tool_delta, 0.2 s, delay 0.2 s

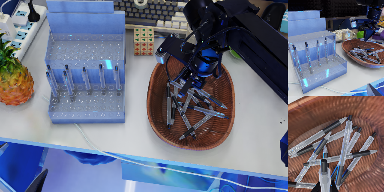R 138 615 446, -9 98 15, 55 -7 83, 10. L -195 539 211, 52 2 85, 85 1 -52, 88. Camera 724, 3 83 55, 100 -4 0

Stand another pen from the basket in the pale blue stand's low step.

R504504480494511504490 L500500500
